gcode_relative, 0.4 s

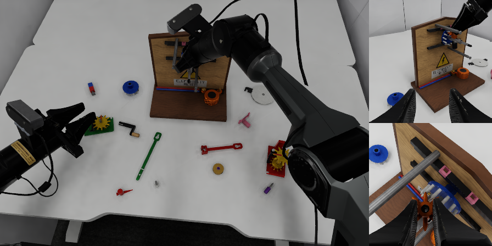R 490 -5 218, 49 39 -77, 73 -67 12, 13. L 296 204 219, 82 -54 -17, -55 -84 0, 31. Camera 16 -43 702, 50 5 -87, 10 -99 0

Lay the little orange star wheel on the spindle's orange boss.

T1 G91 G1 X-0.2 Y0.9 Z0.0 A0.0 B0.0 C0.4 S5.4
T2 G91 G1 X0.0 Y0.0 Z0.0 A0.0 B0.0 C0.0 S31.8
